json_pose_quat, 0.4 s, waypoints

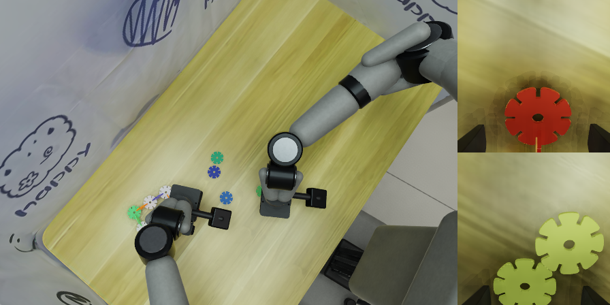R 257 -17 18, -8 -3 -100, -42 91 1, 47. L 423 121 28, -5 -3 -100, -32 95 -1, 54. Camera 330 91 875, 10 -17 -98, -86 -52 0
{"right": {"position": [0.257, -0.017, 0.018], "rotation": [0.041, 0.213, -0.976, 0.006], "gripper": 0.047}, "left": {"position": [0.423, 0.121, 0.028], "rotation": [0.029, 0.161, -0.987, 0.010], "gripper": 0.054}}

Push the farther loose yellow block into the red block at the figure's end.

{"right": {"position": [0.258, -0.019, 0.015], "rotation": [0.043, 0.209, -0.977, 0.009], "gripper": 0.048}, "left": {"position": [0.417, 0.119, 0.025], "rotation": [0.039, 0.156, -0.987, 0.009]}}
